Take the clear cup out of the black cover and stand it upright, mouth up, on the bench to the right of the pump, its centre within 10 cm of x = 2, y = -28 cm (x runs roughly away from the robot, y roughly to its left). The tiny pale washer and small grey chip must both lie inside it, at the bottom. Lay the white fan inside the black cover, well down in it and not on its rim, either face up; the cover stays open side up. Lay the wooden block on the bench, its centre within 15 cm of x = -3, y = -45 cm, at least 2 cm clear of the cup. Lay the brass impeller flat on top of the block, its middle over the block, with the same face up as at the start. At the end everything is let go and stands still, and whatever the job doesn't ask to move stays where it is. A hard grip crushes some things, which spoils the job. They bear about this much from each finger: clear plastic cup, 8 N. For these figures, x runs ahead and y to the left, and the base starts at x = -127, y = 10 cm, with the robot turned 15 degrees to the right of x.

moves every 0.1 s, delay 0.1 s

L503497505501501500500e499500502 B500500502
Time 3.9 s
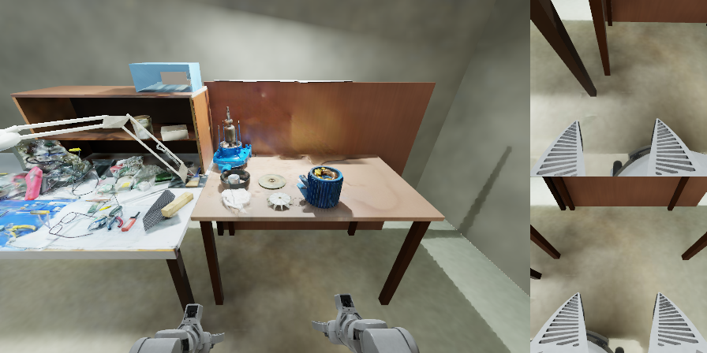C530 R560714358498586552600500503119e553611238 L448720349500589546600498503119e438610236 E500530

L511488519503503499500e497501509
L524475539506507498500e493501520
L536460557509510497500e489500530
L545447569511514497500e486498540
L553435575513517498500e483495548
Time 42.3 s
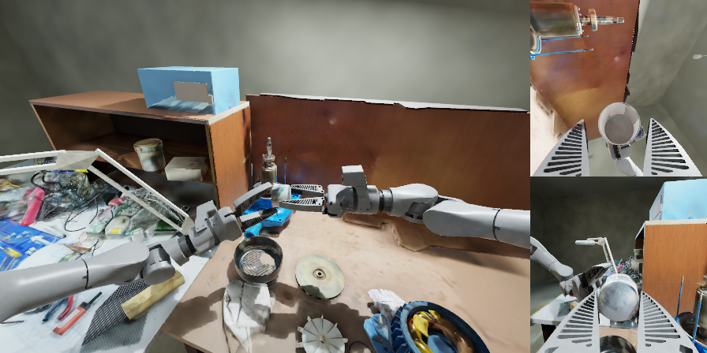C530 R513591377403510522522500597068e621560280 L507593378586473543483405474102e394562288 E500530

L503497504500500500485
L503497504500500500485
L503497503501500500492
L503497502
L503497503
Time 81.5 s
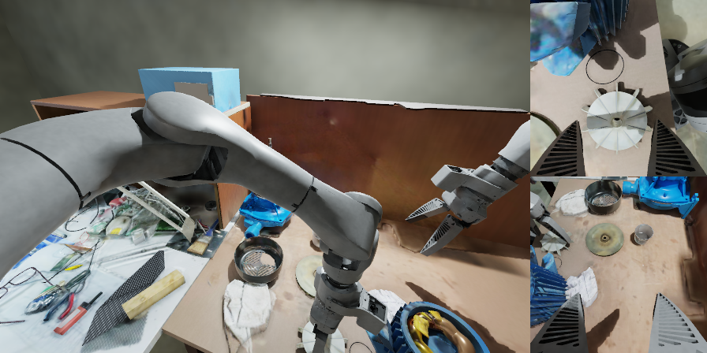C530 R608616361459591511526500597119e630527269 L535658315499600500450500414119e476517314 E500530

L502501500
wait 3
L501503501
L501504501
L500504500
L500503499
L500503500
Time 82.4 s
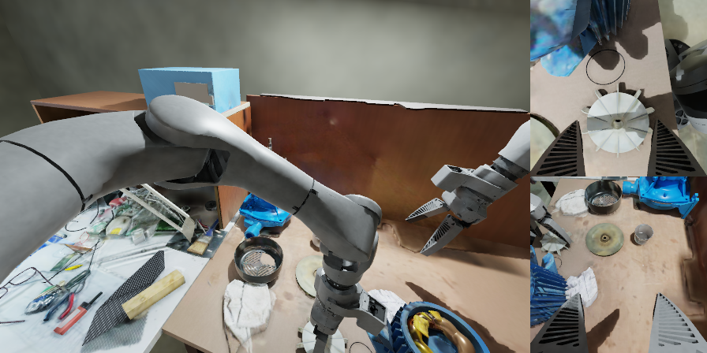C530 R608616361459591511526500597119e630527269 L536659315500600500450500414119e476518314 E500530

L501503500
L501503500
L500503500
L500503500
L500503500
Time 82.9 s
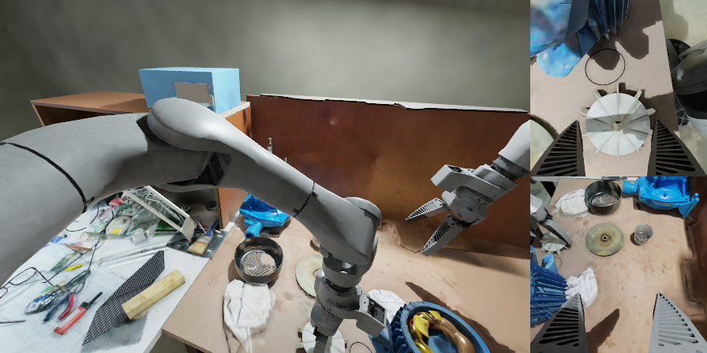C530 R608616361459591511526500597119e630527269 L536660315500600500450500414119e476519314 E500530

L501504500
L500504500
L500505499
L501506499
L501506500
L500506499
L500505499
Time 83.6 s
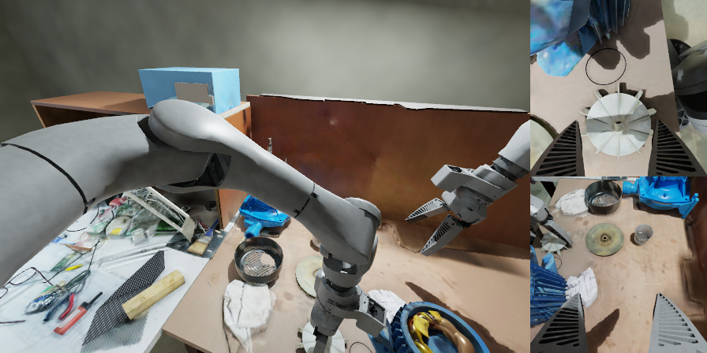C530 R608615362459591511526500597119e630527269 L536661315500600500450500413121e476519314 E500530

L500505500
L500505500
L499505500 B502501495
L499505500 B502501494
L498505500 B502501493
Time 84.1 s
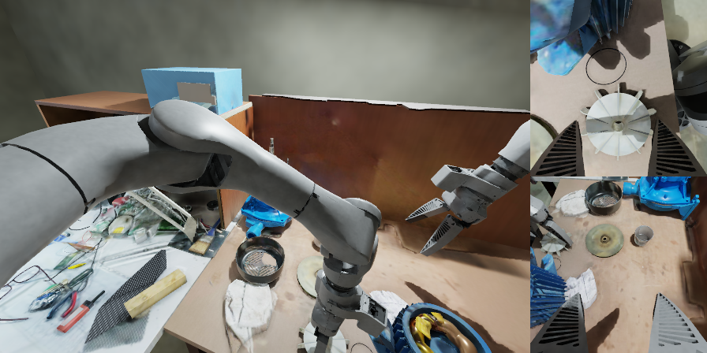C530 R608615362459591511526500597119e630527269 L536661315500600500450500413121e477519314 E500530

L500503500 B502501493
L500502500
hold
hold
hold
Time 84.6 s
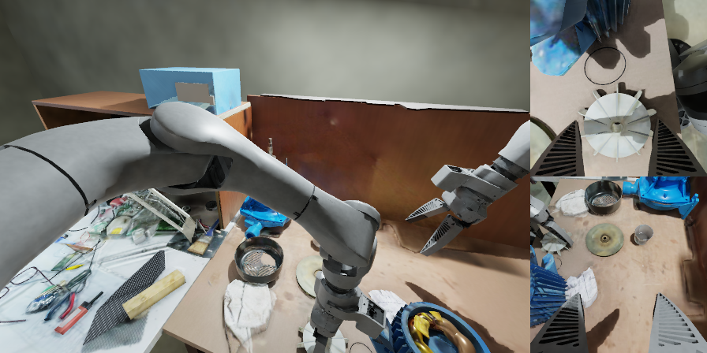C530 R608615361459591511526500597119e630527269 L536662315500600500450500413122e477520314 E500530

hold
L500501500500500500495
L500501500500500500495
L500501500500500500495
L500501500500500500506
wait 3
L500495500
L500489500
L500485500
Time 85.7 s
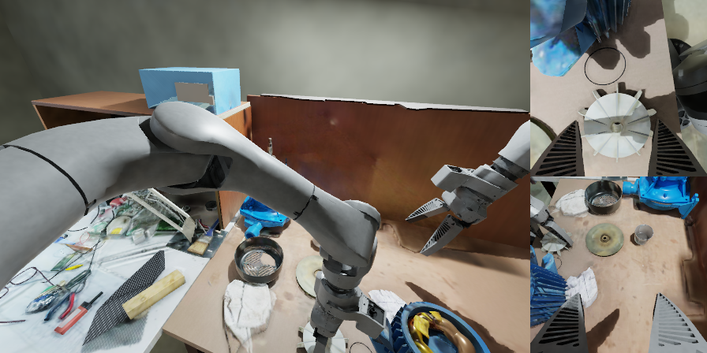C530 R608616361459591511526500597119e630527269 L536661315500600500450500414121e477519314 E500530

L498484501
L497484501
L497483500
L497483500
L497484501
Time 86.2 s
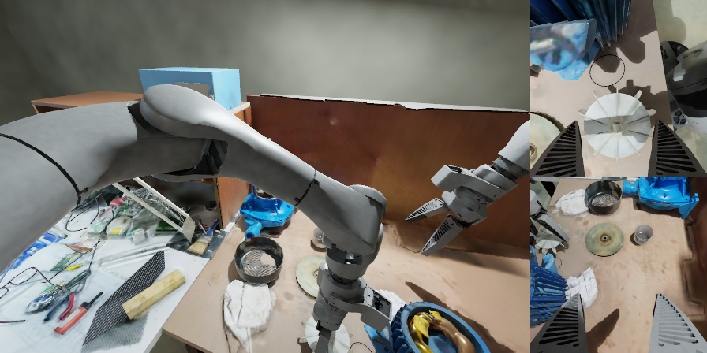C530 R608616361459591511526500597119e630527269 L537654315500600500449500414121e475514314 E500530

L497484501
L497484501
L497483501
L497483501
L497490501
